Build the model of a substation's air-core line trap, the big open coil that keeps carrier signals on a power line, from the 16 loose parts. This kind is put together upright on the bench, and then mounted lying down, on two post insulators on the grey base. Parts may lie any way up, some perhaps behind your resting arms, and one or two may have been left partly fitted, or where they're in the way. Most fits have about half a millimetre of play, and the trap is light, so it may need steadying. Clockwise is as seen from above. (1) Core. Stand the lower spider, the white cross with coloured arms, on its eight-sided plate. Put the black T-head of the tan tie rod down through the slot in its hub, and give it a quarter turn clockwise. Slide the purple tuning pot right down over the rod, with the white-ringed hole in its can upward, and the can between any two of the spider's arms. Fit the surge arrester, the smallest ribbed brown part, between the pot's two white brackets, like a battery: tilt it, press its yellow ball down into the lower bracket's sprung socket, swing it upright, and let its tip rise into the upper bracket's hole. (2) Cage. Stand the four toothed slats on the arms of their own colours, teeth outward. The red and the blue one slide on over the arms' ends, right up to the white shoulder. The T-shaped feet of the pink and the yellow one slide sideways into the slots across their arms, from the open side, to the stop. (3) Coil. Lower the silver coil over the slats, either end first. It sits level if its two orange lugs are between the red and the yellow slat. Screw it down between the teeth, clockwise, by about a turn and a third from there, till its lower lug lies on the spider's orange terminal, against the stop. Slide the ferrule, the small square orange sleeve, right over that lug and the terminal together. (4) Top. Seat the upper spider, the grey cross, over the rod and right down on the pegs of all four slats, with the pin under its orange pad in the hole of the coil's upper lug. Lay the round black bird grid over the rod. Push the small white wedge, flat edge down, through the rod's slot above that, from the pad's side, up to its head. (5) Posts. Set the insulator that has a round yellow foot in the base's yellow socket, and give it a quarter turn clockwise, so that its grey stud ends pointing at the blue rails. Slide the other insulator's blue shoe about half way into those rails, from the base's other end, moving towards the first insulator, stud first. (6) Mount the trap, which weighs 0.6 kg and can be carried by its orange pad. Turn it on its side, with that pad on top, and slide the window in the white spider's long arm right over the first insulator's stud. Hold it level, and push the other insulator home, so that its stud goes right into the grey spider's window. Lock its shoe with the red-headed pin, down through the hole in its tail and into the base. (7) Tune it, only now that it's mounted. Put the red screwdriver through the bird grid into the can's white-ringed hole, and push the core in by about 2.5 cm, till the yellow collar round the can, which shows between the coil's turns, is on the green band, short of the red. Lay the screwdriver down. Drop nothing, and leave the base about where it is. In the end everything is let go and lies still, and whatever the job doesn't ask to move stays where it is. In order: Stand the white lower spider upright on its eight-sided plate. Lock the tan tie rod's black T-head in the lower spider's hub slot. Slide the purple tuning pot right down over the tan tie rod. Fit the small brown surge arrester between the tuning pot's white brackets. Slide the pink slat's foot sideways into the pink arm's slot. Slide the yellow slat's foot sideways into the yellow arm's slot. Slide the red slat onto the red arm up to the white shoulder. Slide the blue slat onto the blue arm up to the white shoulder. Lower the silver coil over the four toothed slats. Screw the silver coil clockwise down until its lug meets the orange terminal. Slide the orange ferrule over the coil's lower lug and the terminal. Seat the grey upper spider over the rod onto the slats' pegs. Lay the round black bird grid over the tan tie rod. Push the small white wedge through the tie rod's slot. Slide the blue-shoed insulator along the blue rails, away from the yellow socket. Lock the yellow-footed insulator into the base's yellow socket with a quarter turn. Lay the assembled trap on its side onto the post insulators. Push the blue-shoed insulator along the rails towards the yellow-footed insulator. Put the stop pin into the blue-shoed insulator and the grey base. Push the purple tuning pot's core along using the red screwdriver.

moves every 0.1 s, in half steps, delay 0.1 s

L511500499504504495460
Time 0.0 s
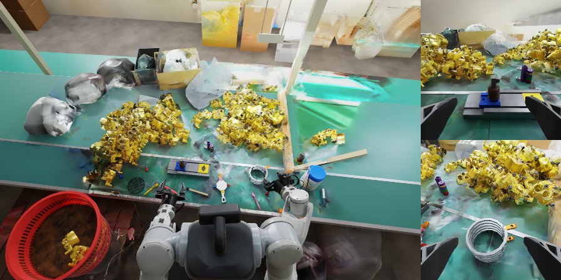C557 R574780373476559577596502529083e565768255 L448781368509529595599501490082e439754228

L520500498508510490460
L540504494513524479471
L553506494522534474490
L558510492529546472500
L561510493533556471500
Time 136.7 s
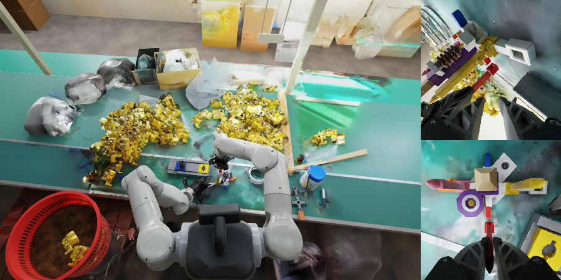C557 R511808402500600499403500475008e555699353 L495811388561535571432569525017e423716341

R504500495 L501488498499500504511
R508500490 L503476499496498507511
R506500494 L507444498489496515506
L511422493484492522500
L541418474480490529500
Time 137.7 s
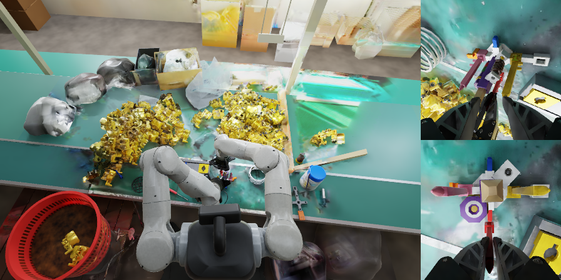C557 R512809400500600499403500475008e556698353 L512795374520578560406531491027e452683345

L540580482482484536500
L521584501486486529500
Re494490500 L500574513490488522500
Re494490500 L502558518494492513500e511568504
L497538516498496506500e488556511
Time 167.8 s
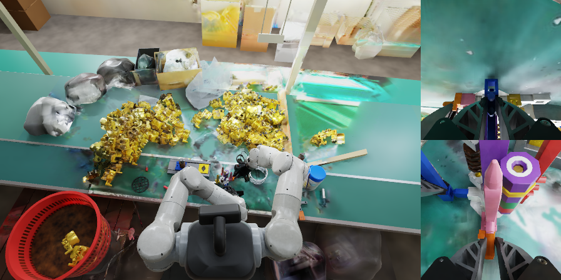C557 R532824390452587488475500597012e575707350 L519819373484572568403500477007e470723343

L499500510502500501493
L497500509
L497502509
L496502511
L496502513
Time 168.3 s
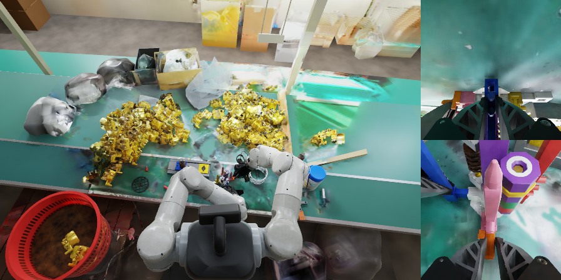C557 R532824390452587488475500597012e575707350 L519819375484571568403499477007e470723343

L497500514
L498500512
L497500514
L497500514
L497500514
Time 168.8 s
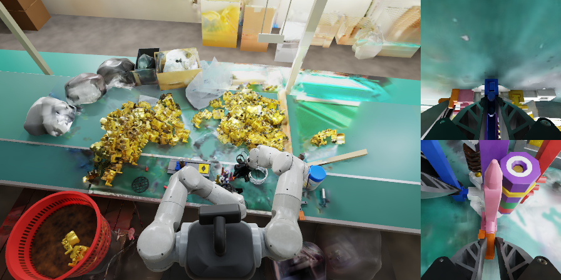C557 R532824390452587488475500597012e575707350 L518819377484571568403499478007e469723344

L498500512
L499500508
L498500506
L498500506
L498500506
L498500506
L498500506
L498500506
L499500504
L499500504
L498500506
L498500506
L499500504
L499500504
R501502498500500500514 L499498504502502501514
R501502498500500500512 L499500504502502501511
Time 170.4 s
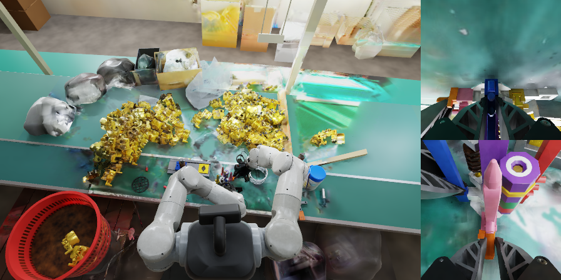C557 R532824390452587487475500597013e575707350 L518819378484571568403499478009e468723344

R501500498500502500508 L499500504502500501507
R501494511
R502496511
R501496509 L501502496
R501498504
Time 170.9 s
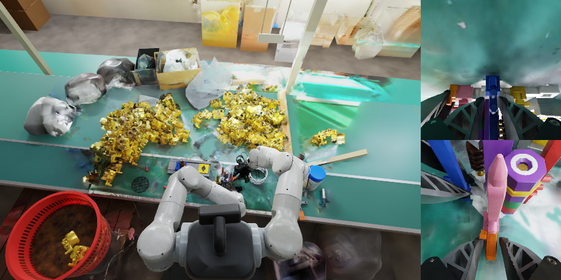C557 R532824389452587487475500597023e575707350 L518819379484571569402500478017e468723344

hold
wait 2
Le518478502
Le540456501
L502494507e549446498
L498496506e553446493
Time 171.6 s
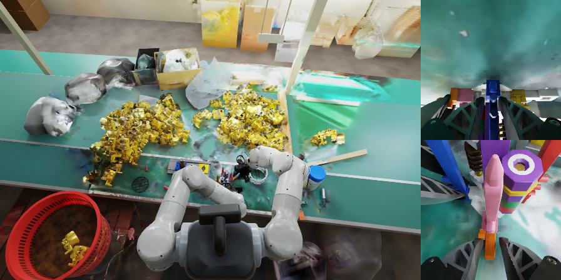C557 R532824389451587487475500597023e575707349 L518820378484571568403499478017e473719344

L501492511
L501488515506502500500
L502492511
L504494508
L501496504
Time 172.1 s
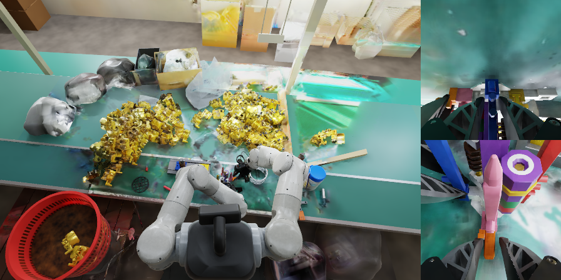C557 R532824389451587487475500597023e575707349 L518819378484571568403499478017e477714343

hold
hold
hold
R506488502 L502490494
R512474502 L504480487499502497500
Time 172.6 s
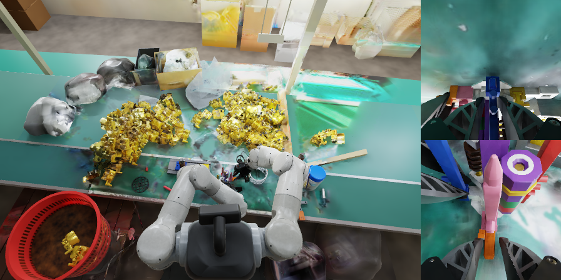C557 R532824389451586488475500597023e576705349 L518819379484571569403499478017e478713343

R532450500506494494500 L505468479494502500500
R549436498511488487500 L505462474491500503500e473480512
R577424490520476471500 L505450479472498503500e442472521
R602424479529466459500 L503446478451496502500
R608424473528462455500 L501428496439490492500
